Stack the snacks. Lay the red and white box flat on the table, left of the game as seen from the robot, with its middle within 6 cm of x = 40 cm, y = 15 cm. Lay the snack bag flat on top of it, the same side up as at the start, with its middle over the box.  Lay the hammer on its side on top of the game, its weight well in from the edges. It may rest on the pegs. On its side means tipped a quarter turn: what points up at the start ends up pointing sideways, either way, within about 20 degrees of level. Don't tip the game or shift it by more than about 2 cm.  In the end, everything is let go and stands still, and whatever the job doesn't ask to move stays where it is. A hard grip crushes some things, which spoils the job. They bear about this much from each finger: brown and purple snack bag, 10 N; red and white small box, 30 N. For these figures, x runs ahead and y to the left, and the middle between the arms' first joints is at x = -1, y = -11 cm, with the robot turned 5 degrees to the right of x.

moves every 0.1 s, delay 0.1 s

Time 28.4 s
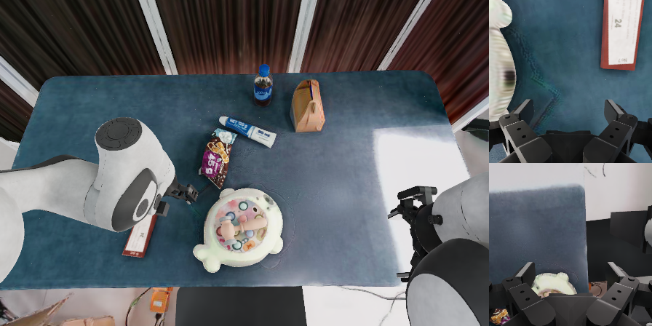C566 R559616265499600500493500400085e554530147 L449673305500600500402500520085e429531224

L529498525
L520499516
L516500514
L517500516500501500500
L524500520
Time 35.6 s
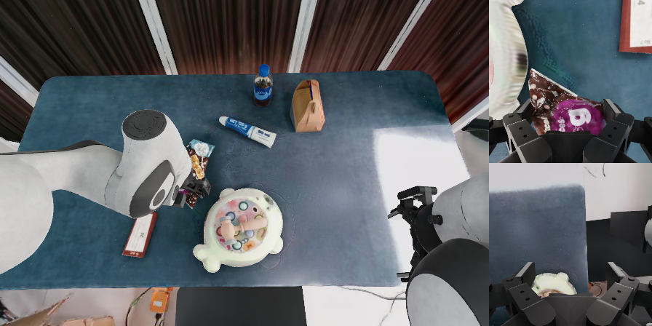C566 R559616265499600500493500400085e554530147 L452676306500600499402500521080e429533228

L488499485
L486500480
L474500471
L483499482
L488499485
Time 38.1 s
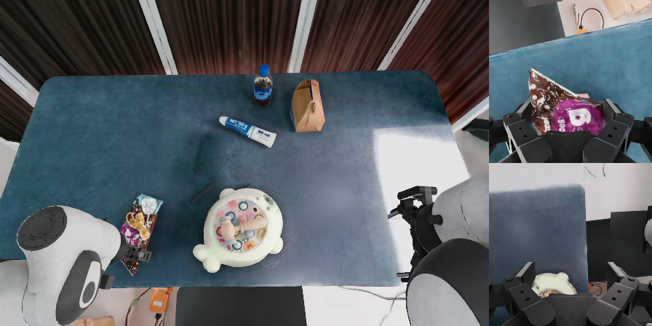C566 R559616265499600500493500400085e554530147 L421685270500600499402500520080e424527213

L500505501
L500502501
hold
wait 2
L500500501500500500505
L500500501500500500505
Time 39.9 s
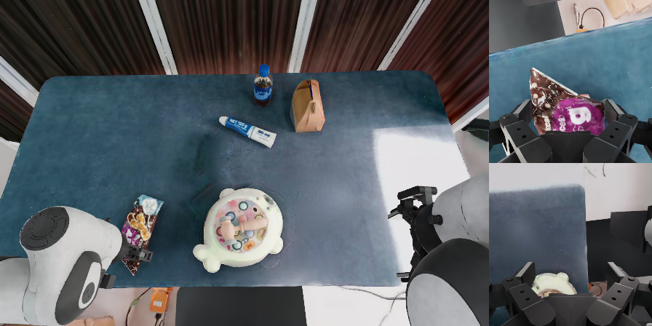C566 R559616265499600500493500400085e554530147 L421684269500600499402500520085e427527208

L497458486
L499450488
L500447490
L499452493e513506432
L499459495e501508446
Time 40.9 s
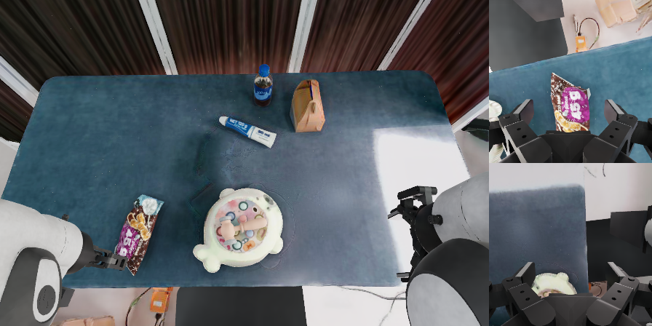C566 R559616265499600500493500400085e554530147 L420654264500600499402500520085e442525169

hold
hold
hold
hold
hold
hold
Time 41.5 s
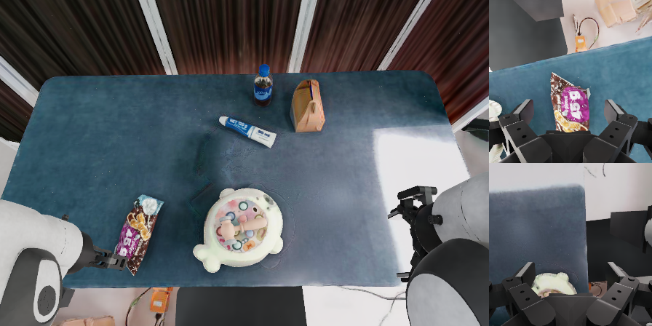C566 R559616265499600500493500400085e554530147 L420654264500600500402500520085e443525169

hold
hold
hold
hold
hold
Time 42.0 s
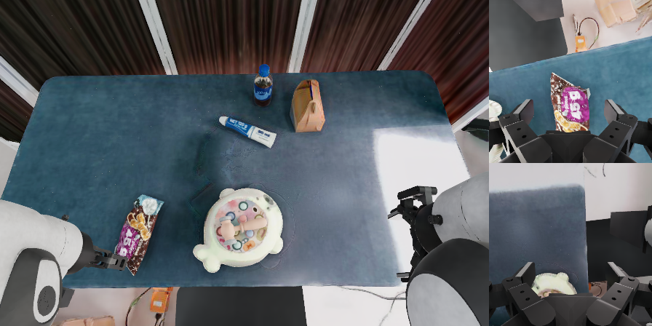C566 R559616265499600500493500400085e554530147 L420654264500600500402500520085e443525169

hold
hold
hold
hold
hold
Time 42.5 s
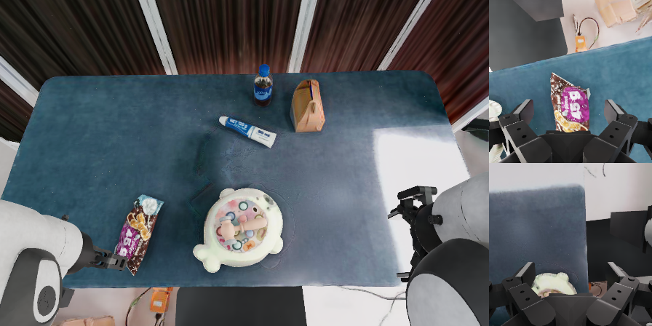C566 R559616265499600500493500400085e554530147 L420654264500600500402500520085e443525169

done
